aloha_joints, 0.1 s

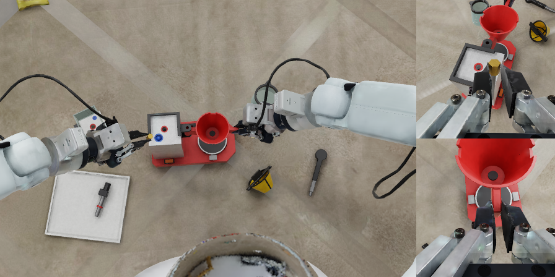R joints 16 52 -100 77 59 7 -21, 447 -78 153, 10 64 -76, 99 -15 0, 8. L joints -34 -40 119 -95 -62 -20 11, 427 120 248, 25 -71 -65, -96 -25 -9, 12. Camera 102 24 1435, 25 -3 -97, -11 -99 0
[-0.601, -0.699, 2.076, -1.660, -1.089, -0.343, 0.186, 0.12, 0.279, 0.906, -1.743, 1.347, 1.022, 0.122, -0.368, 0.08]

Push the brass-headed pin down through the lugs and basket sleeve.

[-0.499, -0.730, 1.998, -1.587, -1.141, -0.450, 0.206, 0.00, 0.279, 0.906, -1.743, 1.347, 1.023, 0.122, -0.368, 0.00]
